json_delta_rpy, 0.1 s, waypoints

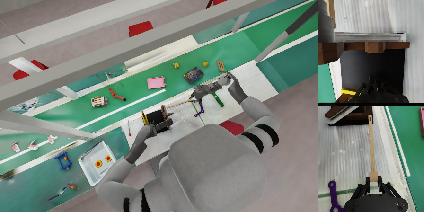R 328 -272 51, 10 70 -71, 99 -14 0, 18. L 283 39 26, 22 -29 -93, -97 6 -25, 6. Camera 129 95 1014, 26 -13 -96, -45 -89 0

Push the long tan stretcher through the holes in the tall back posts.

{"right": {"position": {"x": 2.7, "y": 9.8, "z": 2.0}, "rotation": {"roll": -0.2, "pitch": 0.2, "yaw": -0.4}, "grip": 0.00}, "left": {"position": {"x": -0.7, "y": 0.1, "z": 0.1}, "rotation": {"roll": 0.0, "pitch": -0.2, "yaw": -0.1}}}
